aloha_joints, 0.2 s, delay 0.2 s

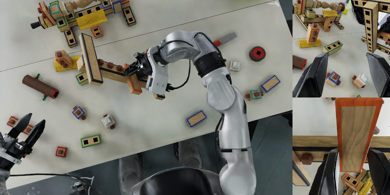R joints -99 -27 97 69 40 -74 60, 329 31 165, -7 72 -69, 19 69 70, 31. L joints 18 75 45 10 -71 43 -65, 258 301 206, 73 -64 -23, -52 -74 42, 50. Camera 146 32 834, 16 -4 -99, -22 -98 0
[0.312, 1.301, 0.789, 0.181, -1.238, 0.747, -1.142, 0.61, -1.735, -0.470, 1.692, 1.206, 0.691, -1.285, 1.047, 0.38]

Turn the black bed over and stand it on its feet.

[0.039, 1.287, 0.537, 0.195, -1.340, 0.696, -1.196, 0.61, -1.614, -0.414, 1.558, 1.239, 0.877, -1.331, 1.016, 0.00]
